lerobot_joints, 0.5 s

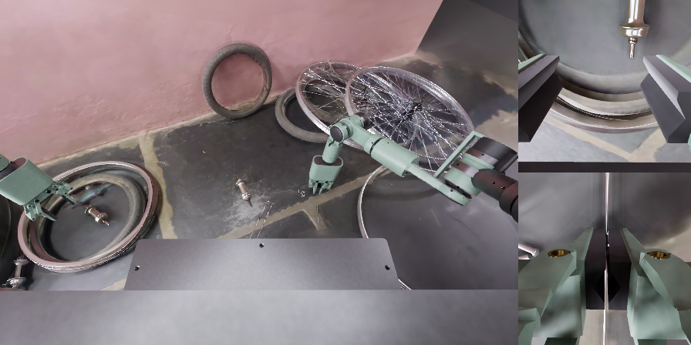R joints 146 -82 -135 -40 49 80 38, 609 -225 18, 0 0 -100, -9 -100 0, 1. L joints 49 15 -15 -102 -85 53 -93, 448 619 187, -5 -7 -100, 84 -54 0, 51. Torso joints 14. Base. Camera 108 1 877, 56 1 -83, 0 -100 -1
{"right_j1.pos": 146.4, "right_j2.pos": -81.6, "right_j3.pos": -134.7, "right_j4.pos": -40.2, "right_j5.pos": 49.4, "right_j6.pos": 79.6, "right_j7.pos": 37.6, "right_grip.pos": 2, "left_j1.pos": 48.9, "left_j2.pos": 14.7, "left_j3.pos": -14.6, "left_j4.pos": -102.0, "left_j5.pos": -85.4, "left_j6.pos": 53.3, "left_j7.pos": -92.8, "left_grip.pos": 68, "t1.pos": 13.6, "forward.pos": 0.0, "left.pos": 0.0, "turn_left.pos": 0.0}

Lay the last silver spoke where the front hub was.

{"right_j1.pos": 146.6, "right_j2.pos": -80.1, "right_j3.pos": -134.4, "right_j4.pos": -44.4, "right_j5.pos": 49.5, "right_j6.pos": 82.9, "right_j7.pos": 39.4, "right_grip.pos": 0, "left_j1.pos": 48.9, "left_j2.pos": 14.7, "left_j3.pos": -14.6, "left_j4.pos": -102.0, "left_j5.pos": -85.4, "left_j6.pos": 53.3, "left_j7.pos": -92.8, "left_grip.pos": 68, "t1.pos": 13.6, "forward.pos": 0.0, "left.pos": 0.0, "turn_left.pos": 0.0}
